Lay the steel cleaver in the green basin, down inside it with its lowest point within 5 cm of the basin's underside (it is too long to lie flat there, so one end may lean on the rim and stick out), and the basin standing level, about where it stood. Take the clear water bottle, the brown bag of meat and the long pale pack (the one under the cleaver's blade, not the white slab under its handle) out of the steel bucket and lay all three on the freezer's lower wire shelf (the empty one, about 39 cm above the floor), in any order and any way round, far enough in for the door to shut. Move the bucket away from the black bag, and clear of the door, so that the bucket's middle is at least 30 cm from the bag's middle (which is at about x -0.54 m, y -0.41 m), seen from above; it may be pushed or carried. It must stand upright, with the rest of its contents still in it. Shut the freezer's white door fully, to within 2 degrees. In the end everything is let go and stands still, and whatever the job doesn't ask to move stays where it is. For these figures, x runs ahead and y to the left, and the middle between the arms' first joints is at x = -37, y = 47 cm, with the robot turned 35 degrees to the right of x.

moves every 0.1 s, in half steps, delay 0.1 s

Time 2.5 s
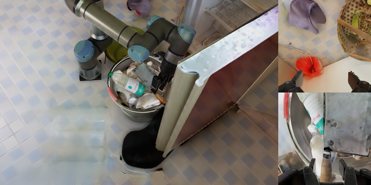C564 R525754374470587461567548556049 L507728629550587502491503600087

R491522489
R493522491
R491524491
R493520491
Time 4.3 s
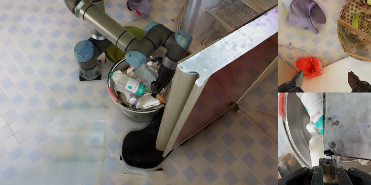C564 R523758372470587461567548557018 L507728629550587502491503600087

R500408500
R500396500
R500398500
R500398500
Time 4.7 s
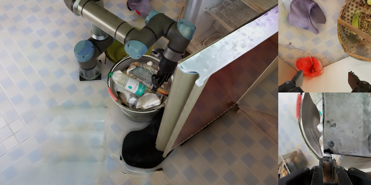C564 R523739372470587461567548557018 L507728629550587502491503600087

R500398500
R497400510500498500490
R493398520502496500490
R482410553506488500490
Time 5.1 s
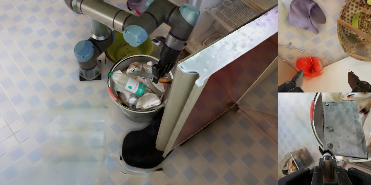C564 R522721373470587461566548557017 L507728629550587502491503600087

R472418580510482501490
R465428602512478501490
R462426604512480501490
R462430604512480501490
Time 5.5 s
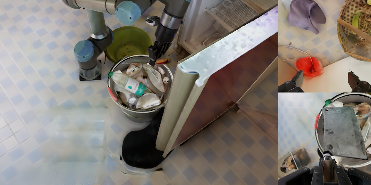C564 R517708386473589464560545566017 L507728629550587502491503600087

R462430606512480503490
R462430604512478501490
R462430604512478501490
R460432603512478501490
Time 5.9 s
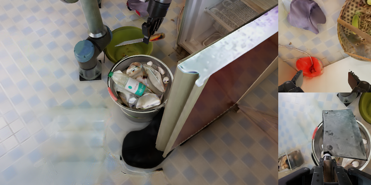C564 R509694408478592468549539578017 L507728629550587502491503600087

R460432605512478503490
R475456566508486501490
R490480529504494500490
hold
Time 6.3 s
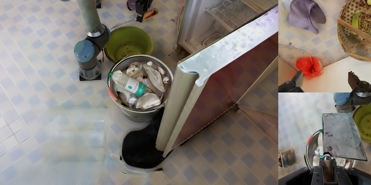C564 R504686421480593471541535584017 L507728629550587502491503600087

hold
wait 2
R506506502500498500490
R515524513504490500490
R530552528512478501490
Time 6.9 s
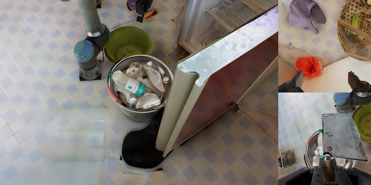C564 R505686421480594471540535585017 L507728629550587502491503600087

R543580545520466503490
R552606562524456504490
R555630578528448504490
R549650596532442502490
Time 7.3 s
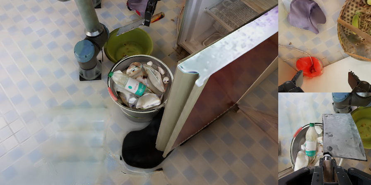C564 R514704431484597480516523596017 L507728629550587502491503600087

R542664609534438502490
R529674622534434500490
R515680629534430500490
R497680632534430498490
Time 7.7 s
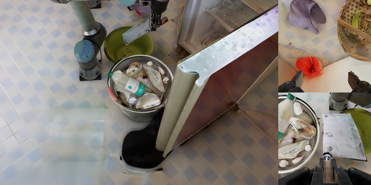C564 R520731450488599493481504598017 L507728629550587502491503600087

R481676631534434498490
R465666626532438496490
R456650615530442494490
R451630601525450494490
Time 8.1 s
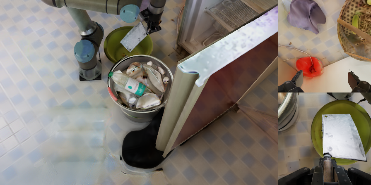C564 R515766475489599511440484578017 L507728629550587502491503600087

R452606583520460495490
R459580563516470497490
R473548538510480497490
R487520517504490498490
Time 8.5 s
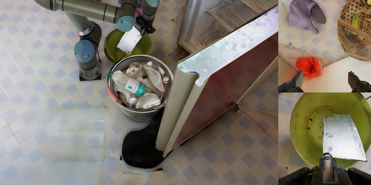C564 R508780487488597519425479563017 L507728629550587502491503600087

R496504506
hold
hold
hold
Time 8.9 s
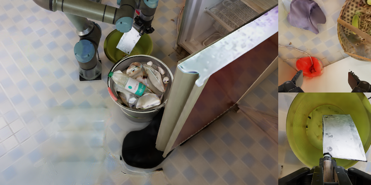C564 R507782488488597520423479560017 L507728629550587502491503600087

hold
R500512500
R498524500500502498490
R496528500
R496528502
R498528502
R498526502
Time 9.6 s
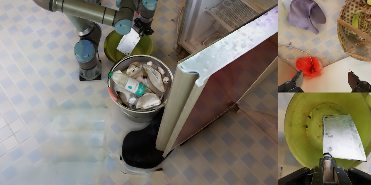C564 R507787488489597520424479561017 L507728629550587502491503600087

R496526502498502500490
R496528502
R496528500
R496528500
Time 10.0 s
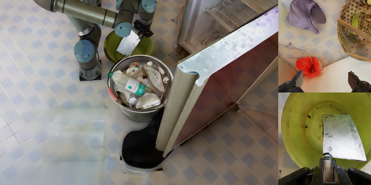C564 R506792489490598519424480562017 L507728629550587502491503600087

R496530500500500498490
R496528500
R498526500
R498528500
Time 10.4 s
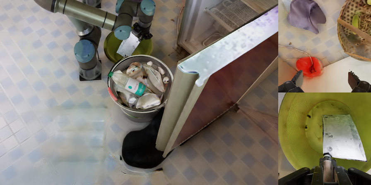C564 R506796489491598519424481562017 L507728629550587502491503600087

R498528500
R498528500
R500528500
R500526502
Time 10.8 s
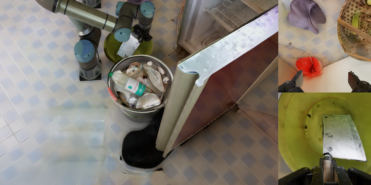C564 R506801489491598519424481562017 L507728629550587502491503600087

R504526506
R505526510498502500490
R503526508
R505522510498504500490
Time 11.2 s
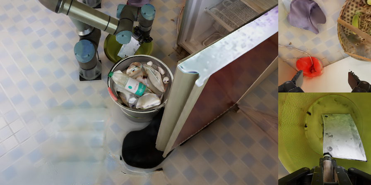C564 R507805490491598518424481563017 L507728629550587502491503600087

R509524513
R509520515
R509522515500502500490
R509522515500504498490
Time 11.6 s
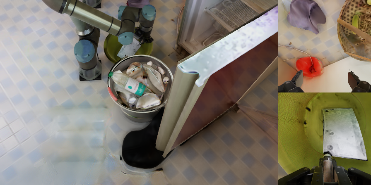C564 R508809492491598518425482564017 L507728629550587502491503600087

R509522513
R504512506500502500528
R498504502500500502528
R498502502500500500528
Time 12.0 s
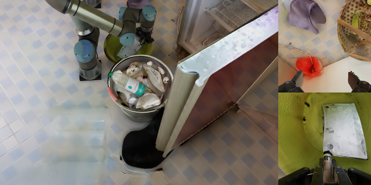C564 R510811494492598518426482565027 L507728629550587502491503600087

R498500500500500500518
R500500500500500500506
hold
hold
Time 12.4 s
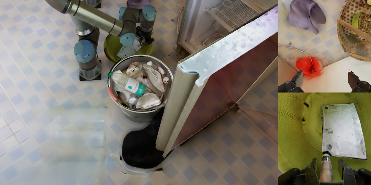C564 R509811494492598518426482565045 L507728629550587502491503600087

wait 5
R500472498
R502442496
R503402484
R504384474
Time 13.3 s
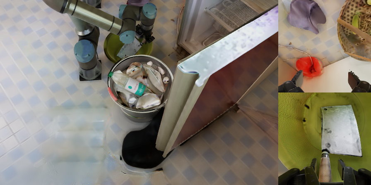C564 R510803493492598518426482565045 L507728629550587502491503600087

R504384442502498496500
R504398418502496496500
R503410398504494494500
R503410398502494496500
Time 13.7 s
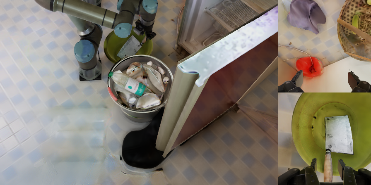C564 R510786482493598519425482564045 L507728629550587502491503600087

R503412398504494496500
R503414398504494496500
R503414398504494496500
R503412398502494496500
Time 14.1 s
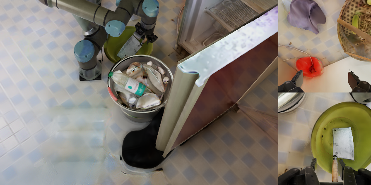C564 R511770464495598521422482560045 L507728629550587502491503600087

R503412398502496496540
R503414396504496496540
R501446434504498498540
R500476472502498498530
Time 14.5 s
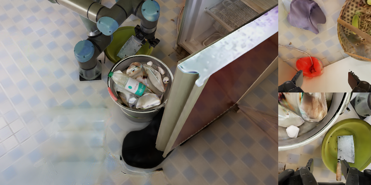C564 R512755446496597523420483558064 L507728629550587502491503600087

R500500502500500500519
R500500502500500500507
hold
hold
